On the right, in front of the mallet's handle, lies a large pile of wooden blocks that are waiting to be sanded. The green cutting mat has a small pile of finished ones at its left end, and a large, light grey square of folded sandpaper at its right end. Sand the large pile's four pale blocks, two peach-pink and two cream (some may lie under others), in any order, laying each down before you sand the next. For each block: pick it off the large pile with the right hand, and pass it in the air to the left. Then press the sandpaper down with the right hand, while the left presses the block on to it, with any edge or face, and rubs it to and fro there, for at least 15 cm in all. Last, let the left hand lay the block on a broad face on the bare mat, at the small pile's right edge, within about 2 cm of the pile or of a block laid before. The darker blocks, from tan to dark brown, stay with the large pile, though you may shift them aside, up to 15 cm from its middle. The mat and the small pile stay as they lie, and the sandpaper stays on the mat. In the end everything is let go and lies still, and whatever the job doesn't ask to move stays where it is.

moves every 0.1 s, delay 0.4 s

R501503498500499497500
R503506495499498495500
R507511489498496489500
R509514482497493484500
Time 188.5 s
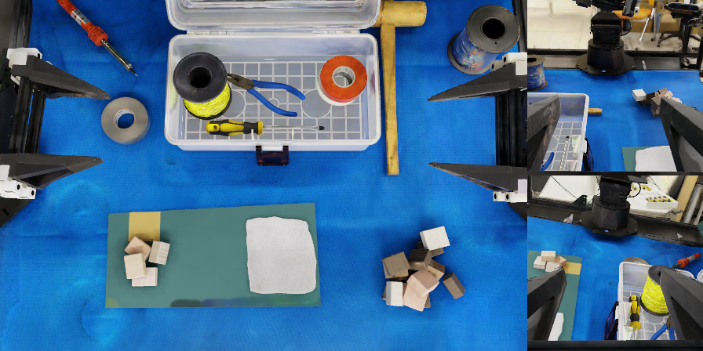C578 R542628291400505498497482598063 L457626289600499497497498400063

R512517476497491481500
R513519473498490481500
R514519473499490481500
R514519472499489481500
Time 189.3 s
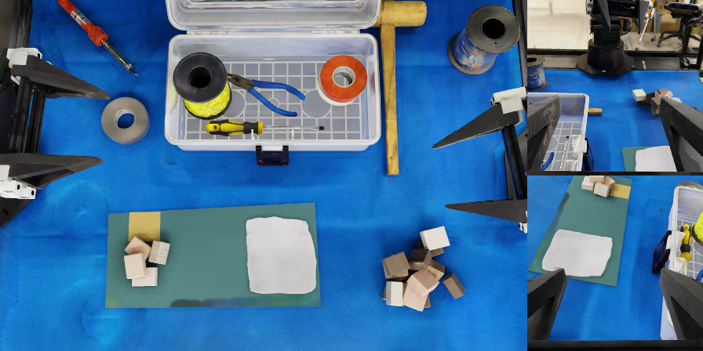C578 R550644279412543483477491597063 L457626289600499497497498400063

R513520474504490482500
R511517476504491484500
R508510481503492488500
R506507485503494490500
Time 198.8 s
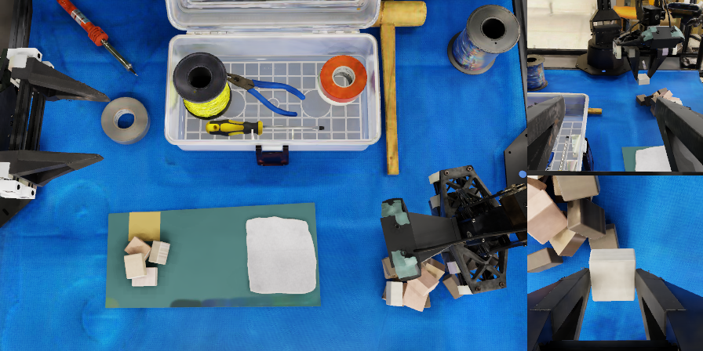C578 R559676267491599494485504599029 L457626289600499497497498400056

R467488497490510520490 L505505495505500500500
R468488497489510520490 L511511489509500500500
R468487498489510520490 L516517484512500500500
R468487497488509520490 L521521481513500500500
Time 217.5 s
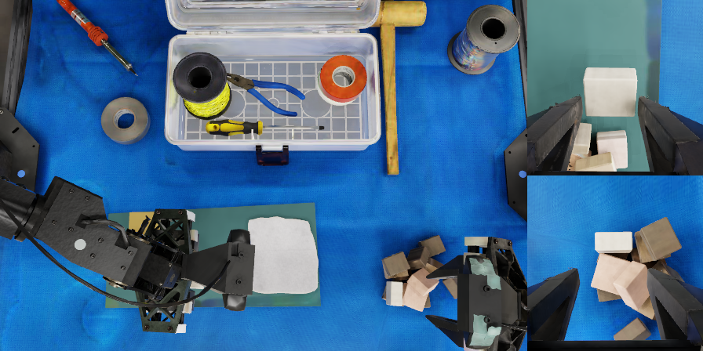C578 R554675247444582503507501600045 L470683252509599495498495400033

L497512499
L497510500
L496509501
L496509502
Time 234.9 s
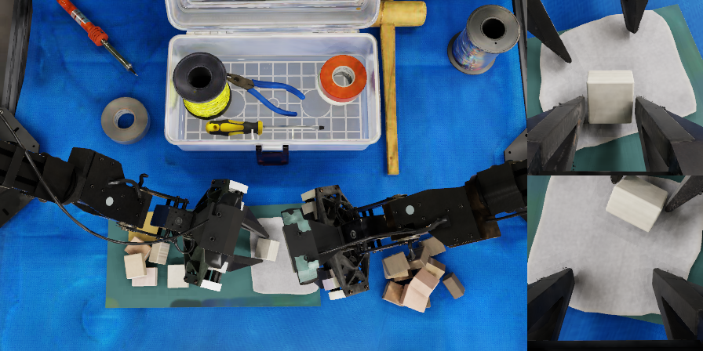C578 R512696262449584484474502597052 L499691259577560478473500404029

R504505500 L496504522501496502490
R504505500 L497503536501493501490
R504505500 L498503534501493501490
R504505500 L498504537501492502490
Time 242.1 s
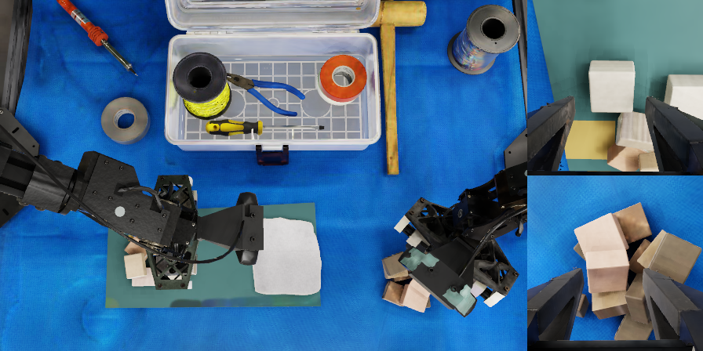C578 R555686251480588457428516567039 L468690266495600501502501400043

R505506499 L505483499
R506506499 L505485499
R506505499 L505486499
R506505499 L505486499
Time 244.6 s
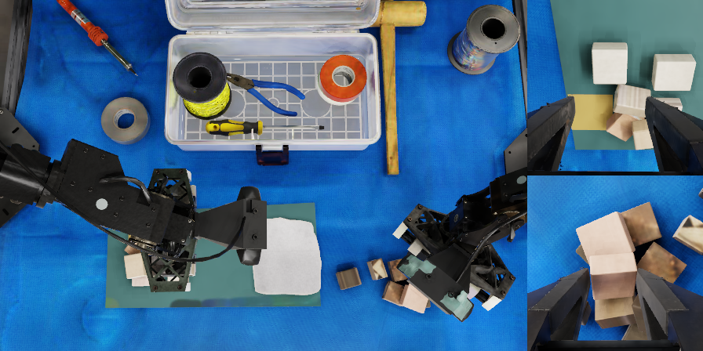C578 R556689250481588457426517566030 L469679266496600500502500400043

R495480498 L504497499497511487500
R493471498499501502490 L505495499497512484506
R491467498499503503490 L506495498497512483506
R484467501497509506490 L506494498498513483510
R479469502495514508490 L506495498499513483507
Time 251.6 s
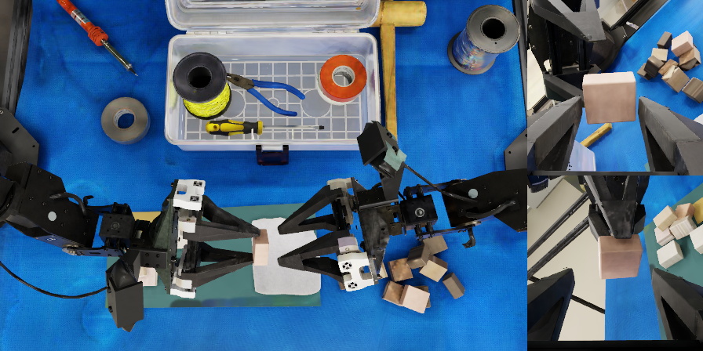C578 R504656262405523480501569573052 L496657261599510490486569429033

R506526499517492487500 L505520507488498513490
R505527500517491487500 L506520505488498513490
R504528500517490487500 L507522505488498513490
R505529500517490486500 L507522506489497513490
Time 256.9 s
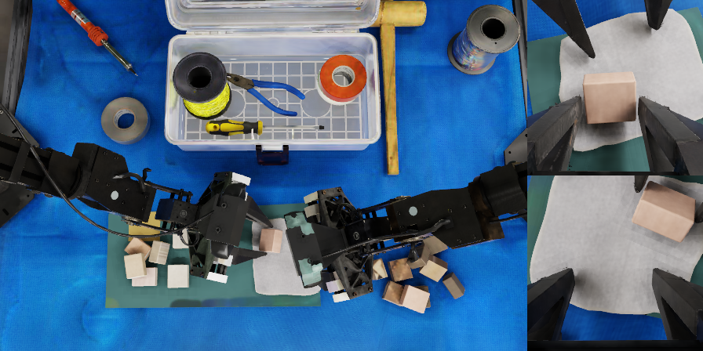C578 R513696261449585484473503596052 L501691263577560481476500403033

R504505501 L495504501501501501490
R504505501 L496504521501496501490
R504505500 L496504534501493501490
R504505501 L497503533501493501490
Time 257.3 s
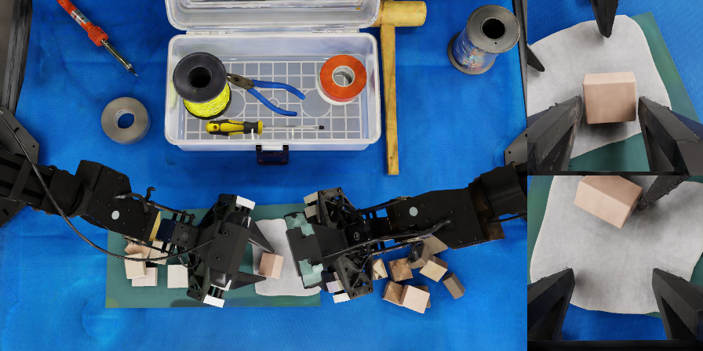C578 R513696261449585484473502596052 L500691256576561476470500405033

R504505501 L497504532501493502490
R504505501 L496504530501493502490
R504505501 L496504514501497502490
R504505501 L496504497501502502490
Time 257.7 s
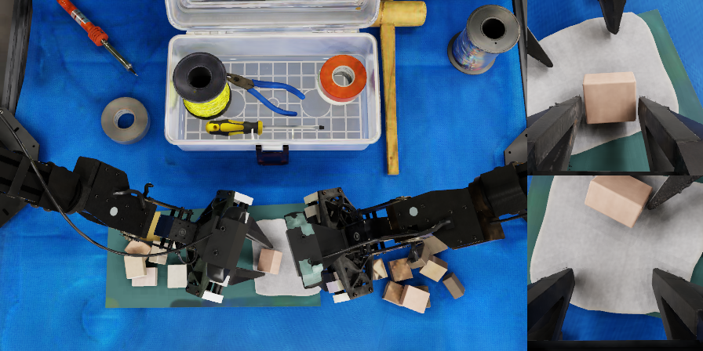C578 R513696261449585484473503596052 L500691259577560478473500404033

R504505501 L496503477501506501490
R504505500 L496503463501509501490
R504505501 L496504464501509501490
R504505501 L495504464501510502490
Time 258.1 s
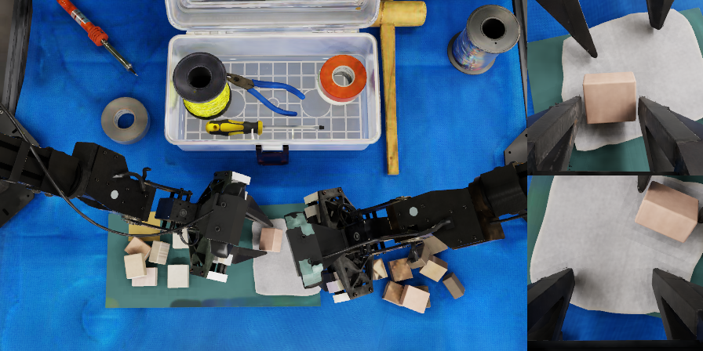C578 R513696261450585484473503596052 L500691266578560483478500402033

R504505501 L495505466501509502490
R504505501 L495502473501507501490
R504505501 L495500480501505501490
R502500501 L495493488501503502490
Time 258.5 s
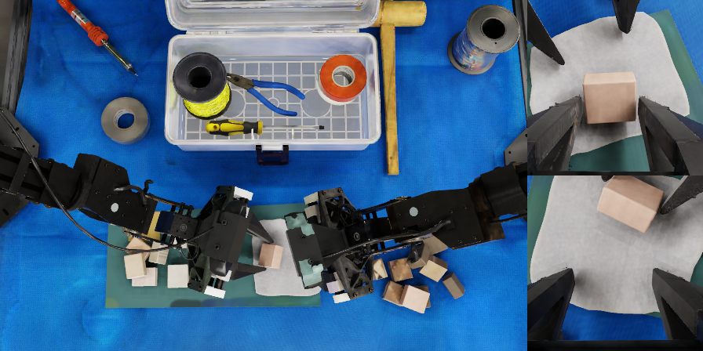C578 R514696261449585484473503596052 L500691259577560478473500404033

R501495500 L495484491501503502490
R504485499500502497500 L493477492500501506490
R505474498499503496500 L493471493500499510490
R510466493497506495500 L491473494499497514490
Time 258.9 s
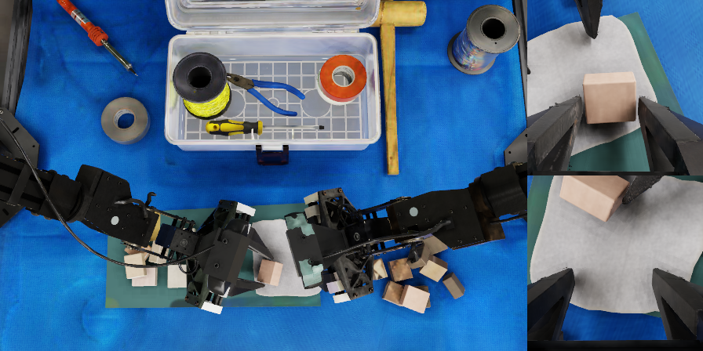C578 R514696261450585483473503596052 L500691254575561475469500405033

R512460489496510494500 L488477494499495516490
R518465486496511492495 L486484495499494518490
R522471485496511491495 L485486495501494518490
R524476485496512491500 L484487495502494517490
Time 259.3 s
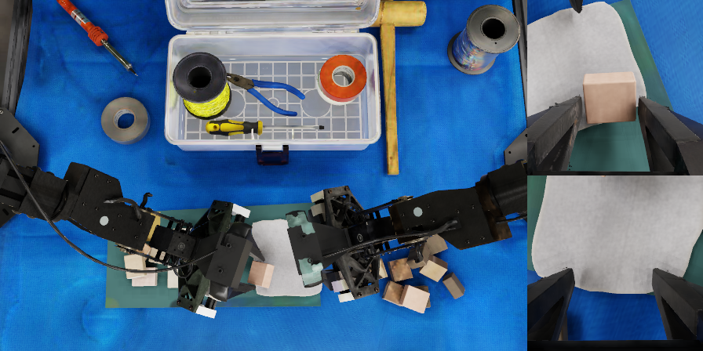C578 R517694261456589485476504597052 L496688253567571477469498405033

R525479485497512491500 L484488494503494517490
R525481485498511492500 L485487494504494516490
R525481485499511492500 L485488496504493517490
R525482485500511492500 L484490495505493517490
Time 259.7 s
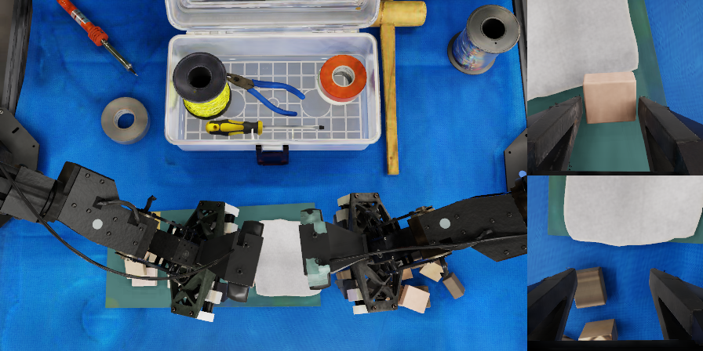C578 R528686257468594488495511599048 L489686253546587484482491402033

R525482484500511492500 L484493496506492517490
R525482484501511493500 L486497496505494515490
R525482485502510493500 L490498495505495512490
R525483486503510493500 L494506496503497507490
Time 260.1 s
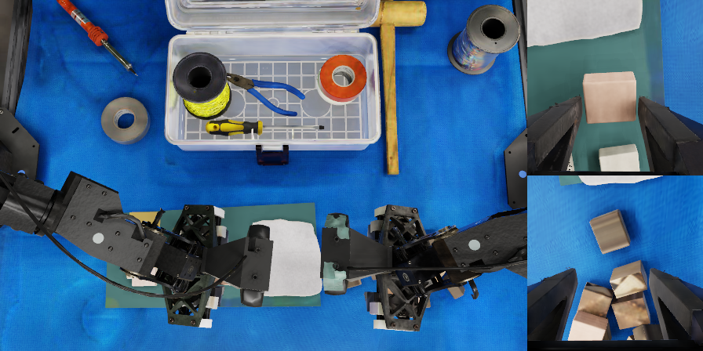C578 R539682253480598492512510599048 L483684253526596493494494400033

R523484486503509494500 L496511495501500503490
R514486490502506497500 L499508496
R509489492502505498500 L498510496
R506490493502506499500 L497512497
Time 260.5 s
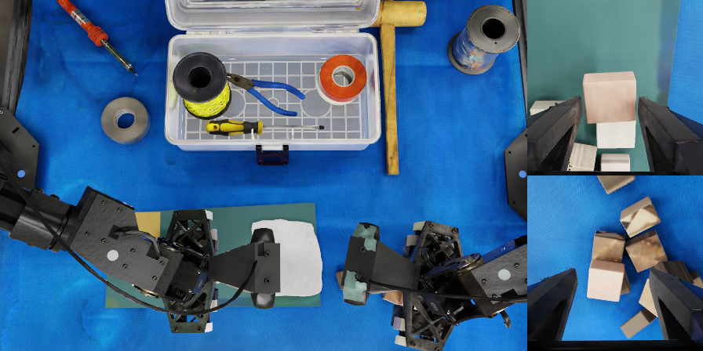C578 R549680249490599498525505597048 L478685253511599500502500400033

R505492493502505499500 L497512497
R502497494501503500500 L497508497
R499501496 L497504497
R497504498 L498502497
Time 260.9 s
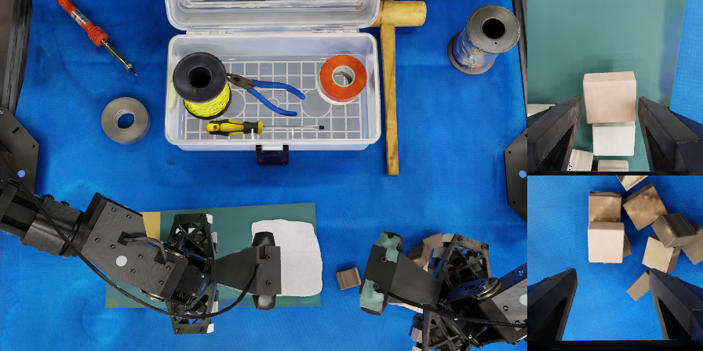C578 R556678247497600503533499594048 L478689253510600500503500400033

R498504498 L498502497
R499506500 L498501497
R499507500 L498500497
R499506500 L498499497
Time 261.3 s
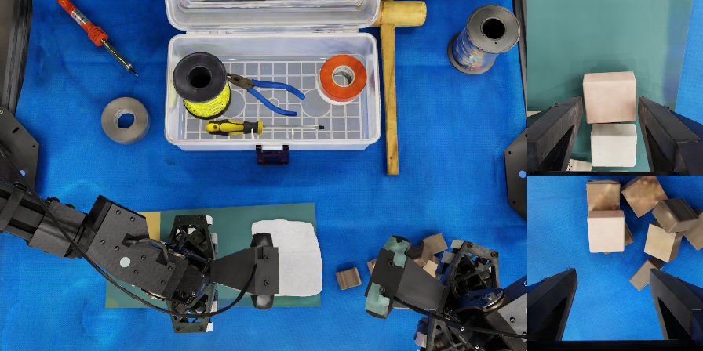C578 R557678245498600504536497593048 L477692253510600500503500400033

R499502499 L498499497
L499498497
L499498497
L500498498
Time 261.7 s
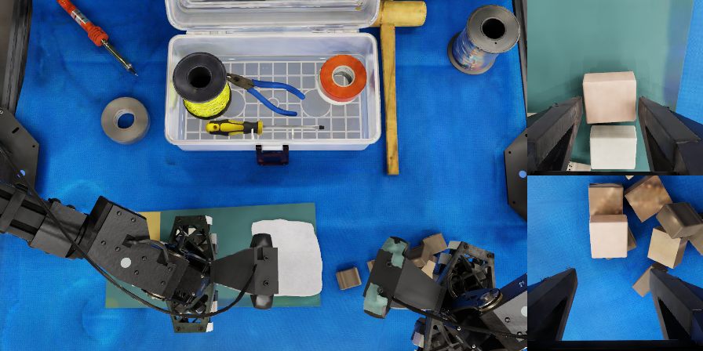C578 R557680245498600504536497593048 L477693253510600500503500400033

hold
hold
hold
R498503500499501501500 L499499500500500500515
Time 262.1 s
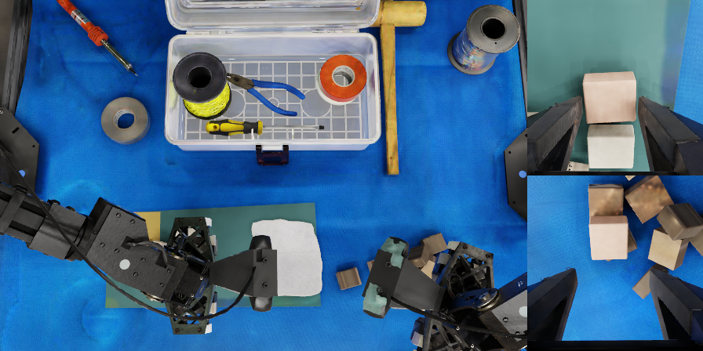C578 R557680245498600504537497593048 L477693252510600500502500400033

R497506500498500502500 L500498500500500500515
R496514501498500503500 L501497499500500500513
R495520502498500503500 L501496500
R496525502 L503487498
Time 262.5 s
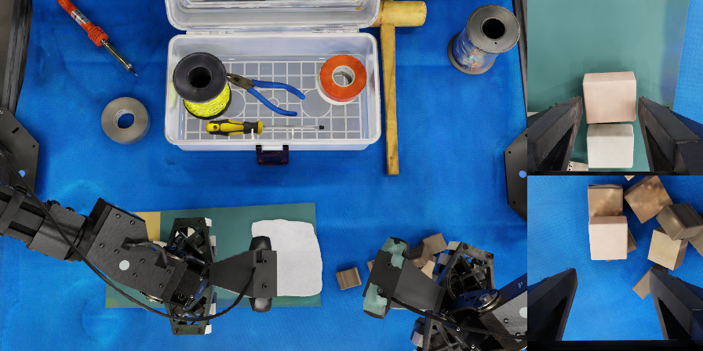C578 R557680245497600504537497593048 L477693252510600500502500400034

R498525502 L505479497
R498516502 L506480497
R499509503 L506479497
R499505503 L505479497
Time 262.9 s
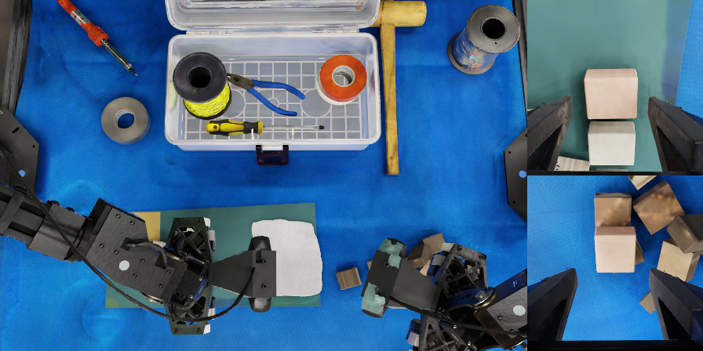C578 R556686244494600501536501593048 L476693252508600501502501400047

R499505503 L506479497
R499504503 L506481497
R499503503 L505484497
R499503503 L505485497
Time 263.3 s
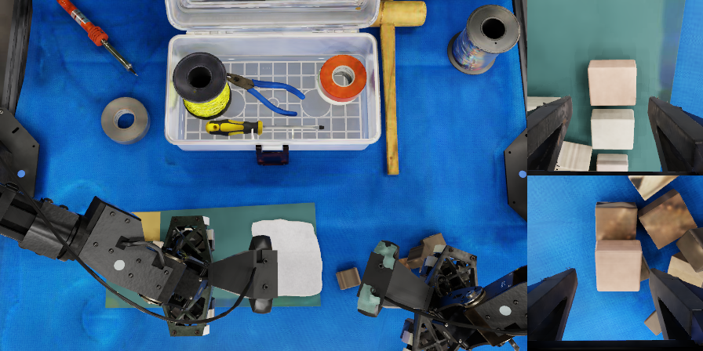C578 R556691244494600501536501593048 L476687252508600501502501400047

R499502503 L505486497
R499501503 L505486498
R499501503 L505485498
R499501503 L505488497
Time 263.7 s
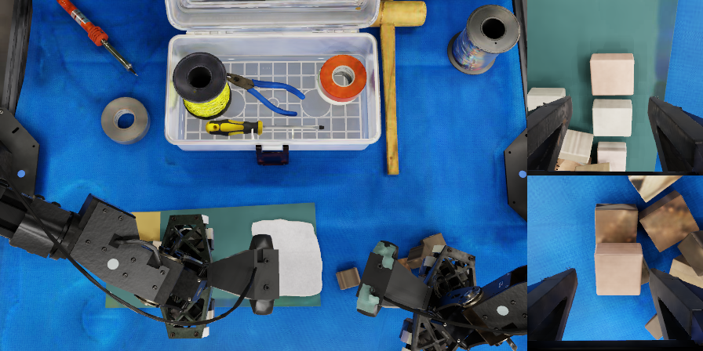C578 R556692244494600501536501593048 L477683252508600501502501400047

R500501503 L505491498
R500501502 L505493498
L505493497
L505493497
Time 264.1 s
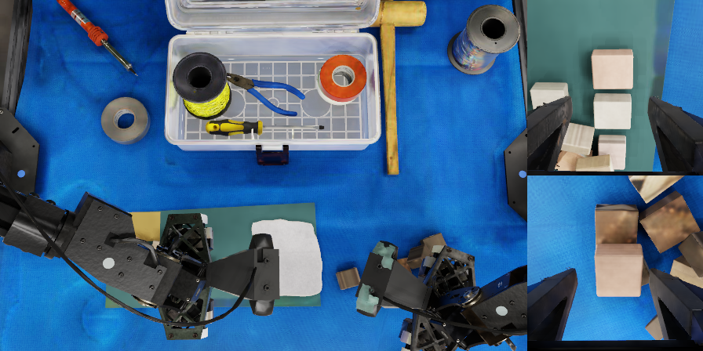C578 R556692244494600501536501593048 L477681252508600501502501400047

L505493497
L503494498
L502497499
hold
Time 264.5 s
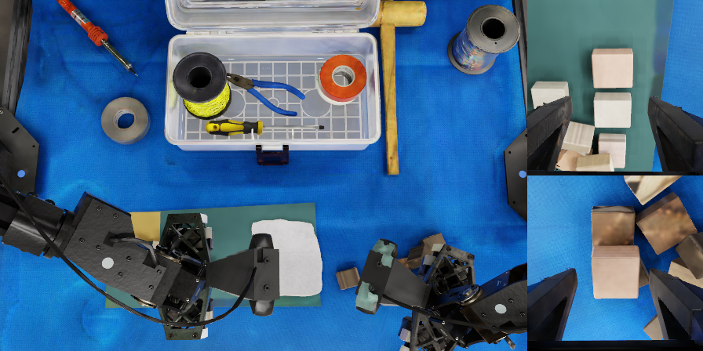C578 R556692245494600501536501593048 L477681252508600501502501400047

hold
hold
hold
R500500500500500500460
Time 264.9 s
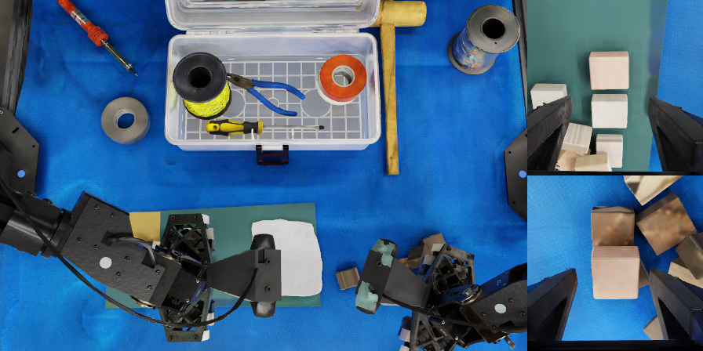C578 R556692245494600501536501593048 L478679252509600500502500400047

R500500501500500500460
R500500500500500500466
R499499500500500500471
R500499500500500500471
R500500500500500500471
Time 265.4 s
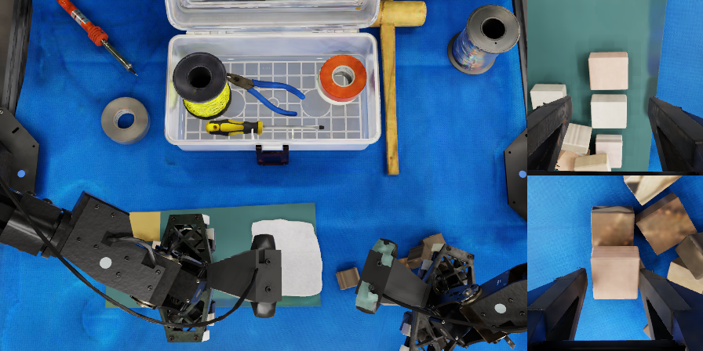C578 R556692245494600501536501593032 L478679251509600500502500400047

R499497500 L500500501500502498500
R498494499 L501499501499503496500
R497486498 L502497502497507492500
R496479497 L501497504497509489500
R493470496498500502490 L503495505496511485500
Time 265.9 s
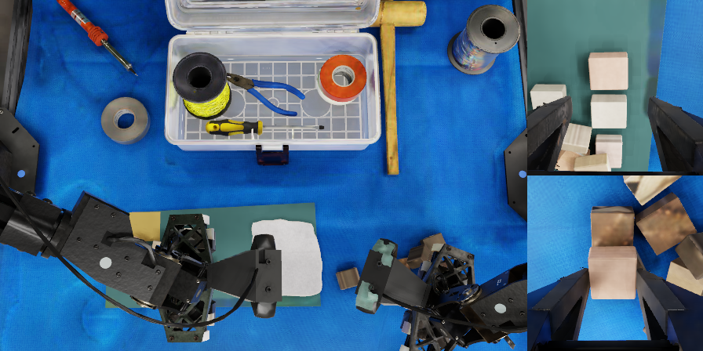C578 R556692245494600501537501593030 L478679251510599500501500400047

R492465496496500504490 L504496507496511484500
R487465499493501509490 L505494507497511484509
R482467500490501513490 L504495508498510484509
R475472503488502517490 L504496507498510483505
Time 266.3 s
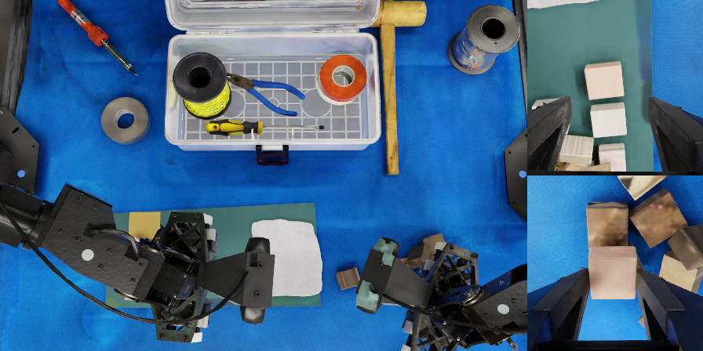C578 R556688245495600503537499593030 L480676251523597494489496401047

R472479506487503519490 L504496507499510483500
R470483507487503520490 L504496507500510483500
R470485507488503520490 L504496507500510483500
R470486507489503521490 L504497508501509482500
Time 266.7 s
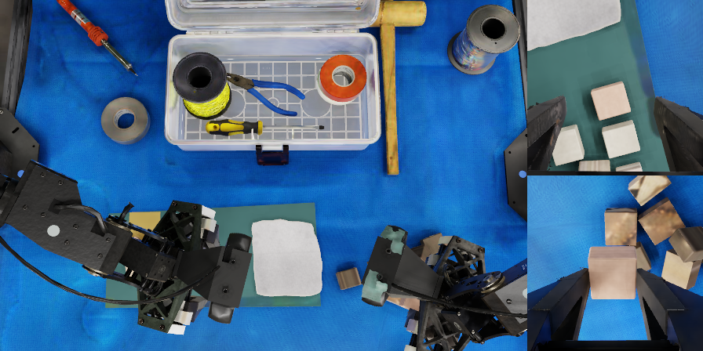C578 R550678246483598493538513591030 L482672252542589485473497404055

R470485507489503522490 L504497508501508482500
R469485507490502522490 L504496507502508482500
R469485508490502522490 L505496507503507482500
R469485508491502523490 L504496507504506481500
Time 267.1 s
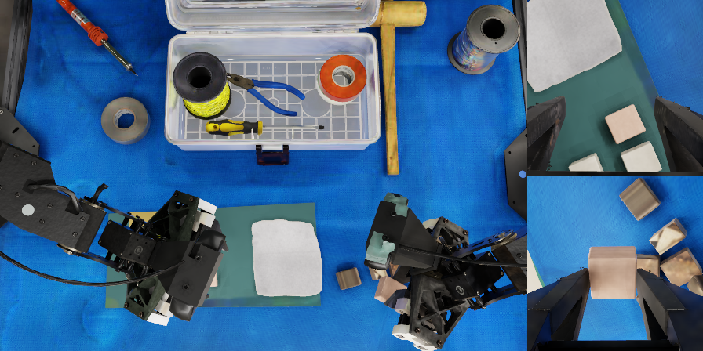C578 R541674248463591482538533587030 L484669253557579479461504408055

R469483508492503523490 L504497507505505481500
R469484508493503524490 L504497508506503480500
R470486508494503523490 L504498509506500481500
R471488508496504523490 L503498508508497482500
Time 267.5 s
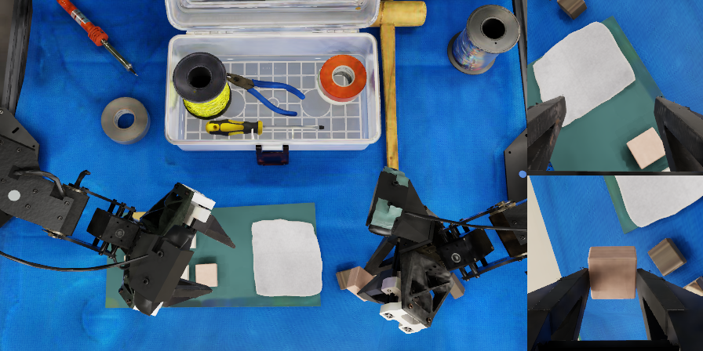C578 R529670251438574472528554579030 L486665255573562473452519414055

R471488508498506523490 L503500507509495482500
R472489508499509522490 L502502505508494484500
R474489509499512521490 L502503506508493485500
R476489508499513521490 L501504507509492486500
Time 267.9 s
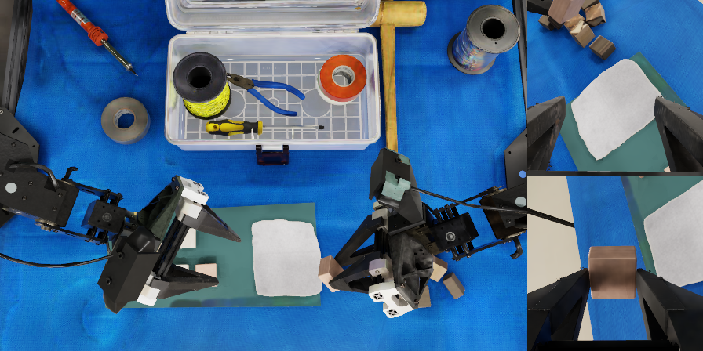C578 R519665253421554471517565574030 L488661257585545474455538419055

R478489505500513520490 L501504507509492487500
R478488504500513520490 L502504506509492486500
R478486502499512521490 L502503507510492485500
R484488499499508516490 L506504506509493487500
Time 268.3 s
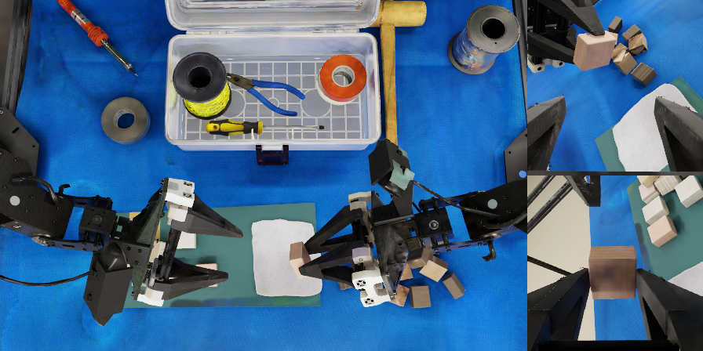C578 R508662258406528482508570571030 L490657258596523485474557422055

R490490498500504511490 L510505505508494490500
R495493496500501506490 L513505503504496495500
R497493494500500504490 L512506502502498498500
R498494494 L511507502
